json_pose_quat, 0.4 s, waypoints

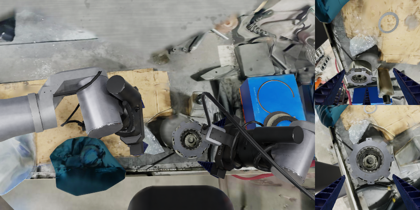R 267 -132 70, 18 58 -79, 94 -35 -4, 103. L 315 41 121, 2 -22 -98, 100 8 1, 103. Camera 145 6 944, 27 -1 -96, -2 -100 0
{"right": {"position": [0.267, -0.132, 0.070], "rotation": [0.199, -0.782, -0.534, -0.252], "gripper": 0.103}, "left": {"position": [0.315, 0.041, 0.121], "rotation": [0.083, 0.675, 0.730, -0.072], "gripper": 0.103}}

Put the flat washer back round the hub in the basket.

{"right": {"position": [0.302, -0.002, 0.086], "rotation": [0.068, -0.889, -0.424, -0.161], "gripper": 0.066}, "left": {"position": [0.349, 0.195, 0.148], "rotation": [0.031, 0.674, 0.737, -0.027]}}
